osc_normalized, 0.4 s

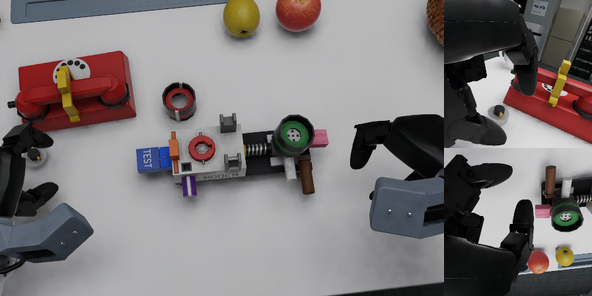R 237 -170 116, -12 37 -92, 93 37 3, 32, tips 4 63 128, 2 102 123, -41 42 60. L 306 247 63, 43 -35 -83, -88 5 -48, 48, tips 3 -55 120, -1 -117 127, -40 -49 61. Camera 54 30 776, 34 -3 -94, -8 -100 0

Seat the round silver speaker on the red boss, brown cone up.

[-0.003, -0.003, 0.005, -0.002, -0.011, 0.013, 0.20, 0.000, 0.000, 0.000, 0.000, 0.000, 0.000, 0.000, 0.000, 0.000, 0.087, 0.129, -0.049, -0.102, 0.204, 0.376, -0.14, 0.000, 0.000, 0.000, 0.000, 0.000, 0.000, 0.000, 0.000, 0.000]
